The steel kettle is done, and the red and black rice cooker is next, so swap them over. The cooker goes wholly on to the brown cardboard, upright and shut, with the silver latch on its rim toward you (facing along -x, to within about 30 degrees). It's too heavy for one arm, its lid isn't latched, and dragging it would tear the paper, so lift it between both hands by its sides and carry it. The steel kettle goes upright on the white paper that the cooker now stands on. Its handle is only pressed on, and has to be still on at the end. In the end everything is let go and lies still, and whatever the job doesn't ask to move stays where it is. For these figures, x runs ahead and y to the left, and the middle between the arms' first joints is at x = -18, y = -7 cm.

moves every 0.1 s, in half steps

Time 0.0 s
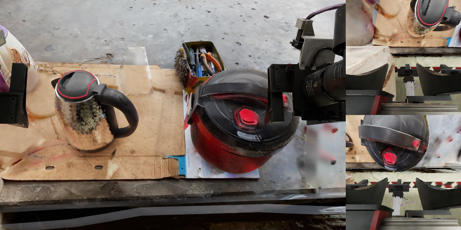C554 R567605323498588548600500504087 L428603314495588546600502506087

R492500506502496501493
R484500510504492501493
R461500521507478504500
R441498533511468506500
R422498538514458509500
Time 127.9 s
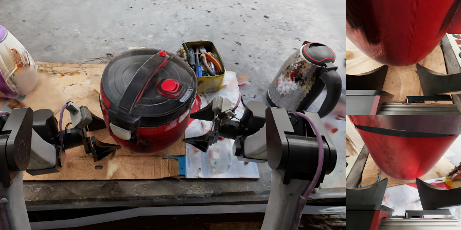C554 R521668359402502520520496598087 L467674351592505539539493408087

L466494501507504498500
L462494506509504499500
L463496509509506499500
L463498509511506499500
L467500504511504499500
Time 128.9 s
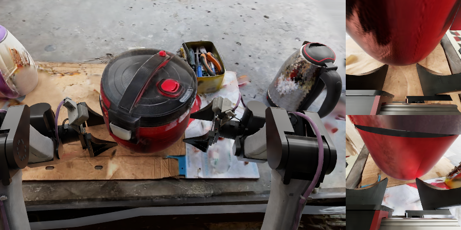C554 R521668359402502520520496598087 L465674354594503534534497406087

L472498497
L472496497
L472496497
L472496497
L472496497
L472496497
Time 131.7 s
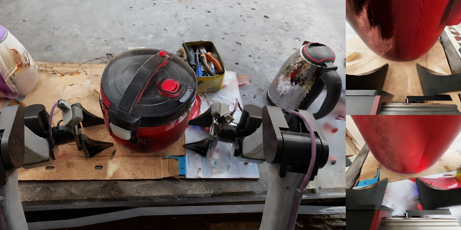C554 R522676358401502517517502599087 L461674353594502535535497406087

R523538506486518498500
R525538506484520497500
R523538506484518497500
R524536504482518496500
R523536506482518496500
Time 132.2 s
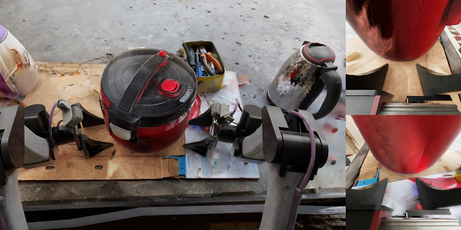C554 R522676358401502517517501599087 L461674353594502535535497406087

R523536506484518497500
R523536506484520497500
R500500500500500500500
hold
R504502501
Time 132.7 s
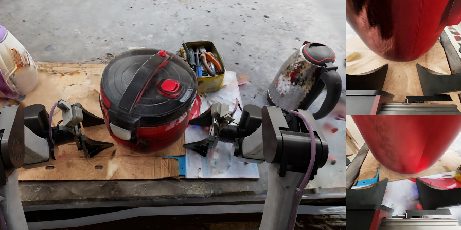C554 R522676358401502517517501599087 L461674353594502535535497406087

R507502504
R507502504
R507502504
R508504503
R508502503
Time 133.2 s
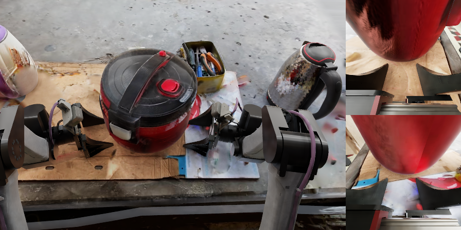C554 R522676358401502516516502599087 L461674353594502535535498406087

R505498504503502499500
R503494503
R501482504506500500500
R496470507509500499500
R491464508511498499500 L501500503
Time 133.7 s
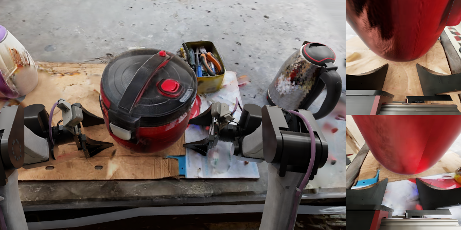C554 R521676358401501515515500599087 L461674353594502535535498406087

R486458510511496499500 L503500503
R482458511511498499500 L509500505
R480462515511500499500 L517502506
R479472512506502500500 L523506508494500498500
R471476511511500499500 L527512507491498497500
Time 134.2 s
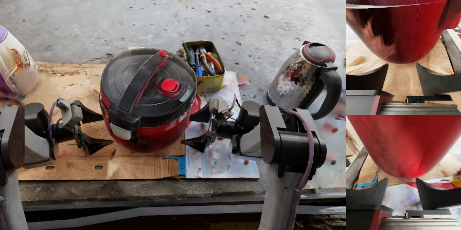C554 R520673360401501516516500599087 L462671355594501535535505406087

R471480505509498499500 L528518505487498496500
R465484503509494499500 L528526503482500496500
R461486504511494499500 L534532501482502496500
R456486505511494499500 L535532501486502498500
R454486506511494499500 L537530502488504498500
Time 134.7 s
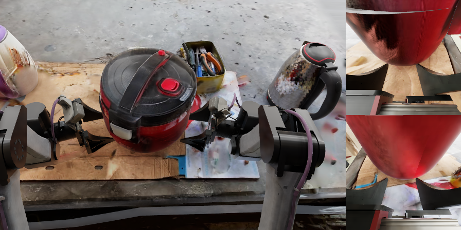C554 R519672361402501518518500598087 L462670356593501537537503407087

R451488503511492499500 L539528502488504498500
R451488501511492499500 L539528502491504497500
R452488499511490499500 L539528502491504497500
R453488497511490499500 L539528502488506498500
R453486495511488499500 L540528501488506498500
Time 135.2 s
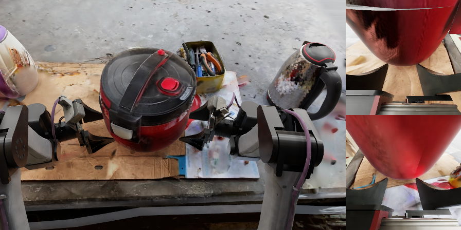C554 R519673362402502520520500598087 L462671356593501538538501407088

R455488496511488499500 L537524504492506499500
R456486494511486499500 L535520503496506501500
R456486494511486499500 L535520503496506501500
R456486494513486500500 L534518505496506499500
R456486492513486500500 L532516504498506499500
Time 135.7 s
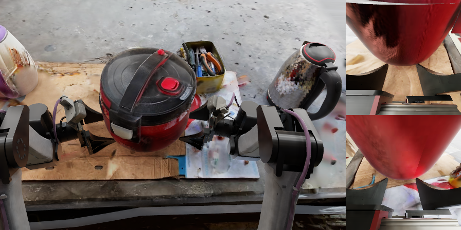C554 R519673363402502520520500598087 L463672356593502538538499407088

R456488492511486499500 L533518502496506499500
R456486492511486499500 L533518502496506501500
R456486492513486500500 L533518502496506501500
R456486492513486500500 L532516504498506499500
R456486492511486499500 L530512506
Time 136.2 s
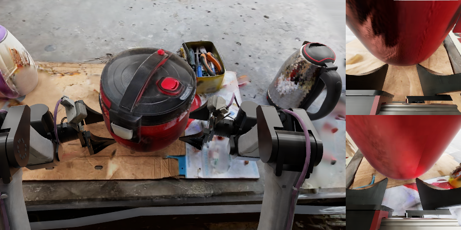C554 R519673363402502520520500598087 L463673356593502538538498407088

R456486492511486499500 L530512504
R456486492511486499500 L530512504
R456486492513486500500 L530512504
R456486492513486500500 L530512504497506501500
R456486492511486499500 L530512504497506501500
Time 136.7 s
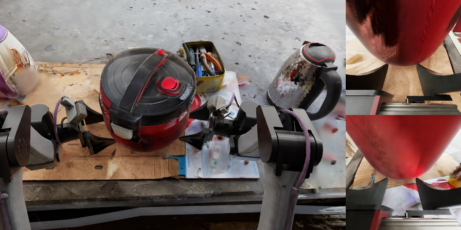C554 R519673363402502520520500598087 L464673356593502538538497407088

R457486490511486499500 L530510506
R456486492513486500500 L525506506504506501500
R457486490511486499500 L525506506
R457486490511486499500 L525506506
R457486490511486499500 L525506506
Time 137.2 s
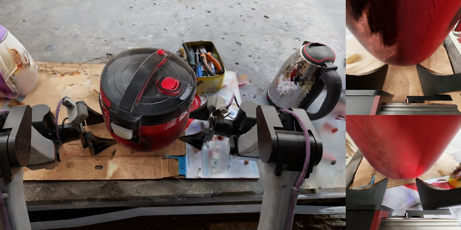C554 R519673363402502520520500598087 L464673355593502537538497407088

R457486490511486499500 L525506506
R457486490511486499500 L525506506
R457486490511486499500 L523506506
R457486490511486499500 L523504506
R457486490511486499500 L523504506
R457486490511486499500 L523504506
R457486490511486499500 L523504506
R500500500500500500500 L500500500500500500500
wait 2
R496500499
R499502497 L500502500
R499504497 L496502499
R504508493497500501500 L492506497501502498500
R509514490 L489508496
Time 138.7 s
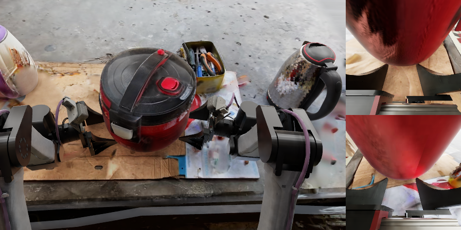C554 R519673363402502520520500598087 L464673355593502537538497407088

R512520489496502501500 L492512497501504498500
R515526488493504502500 L494514500
R510530489493504502500 L499514502
R508534488491504503500 L507512504
R503528491489504503500 L513512506495502496500
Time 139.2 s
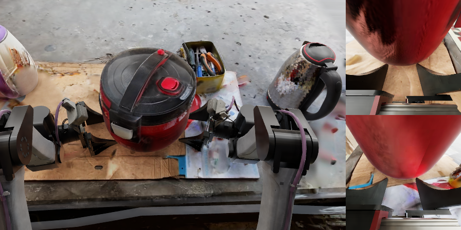C554 R519674363402500520520496598087 L464674356593501537537500407088

R498524493487504502500 L516510508495502496500
R497516497489506501500 L518510508492502497500
R492512499491506501500 L519508506492502497500
R491512501492506499500 L519508506
R491512501492506499500 L519508506
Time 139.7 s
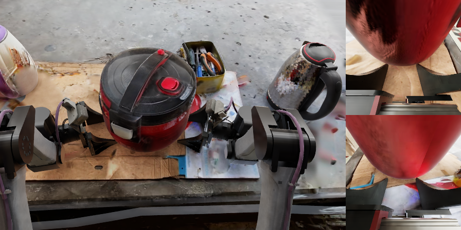C554 R518676362402500519519501598087 L464674356593500537537499407088

R491510501496506501500 L519508506
R492504504 L519508506
R491506501 L519508506
R493506502 L519508506
R494506500 L519508506
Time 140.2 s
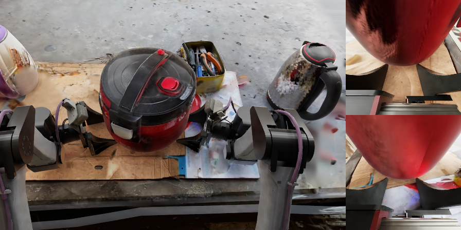C554 R517676362402500521521501598087 L464674356593500537537499407088

R494506500 L519508506
R494506500 L519508506
R494506498 L519508506
R494506498 L519508506
R494506498 L519508506
R494506498 L519508506
R494506500 L519508506
R494506498 L519508506
R495506496 L519508506
